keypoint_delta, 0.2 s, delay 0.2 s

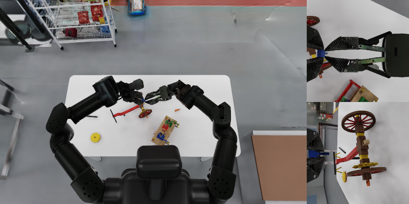R -58 1184 485, -85 50 -15, 17 0 -99, 11. L -82 1165 482, 50 86 9, 17 0 -98, 14. Camera 1346, -1 93 37, 100 1 0

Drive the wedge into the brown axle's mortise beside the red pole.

R507496501500501505501501496 L500500500497500514503500486
